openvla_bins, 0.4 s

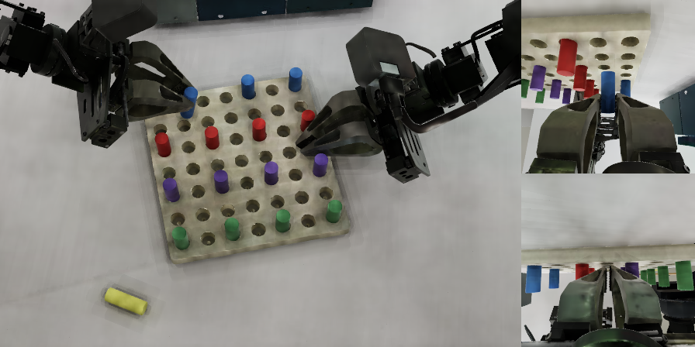R 52 -29 756, -82 37 44, 17 89 -43, 2. L -80 -78 741, 75 22 62, -12 -88 46, 12. Camera 702, 0 -42 -91

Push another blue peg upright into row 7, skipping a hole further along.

128 128 128 129 128 128 7 132 128 134 122 135 113 0
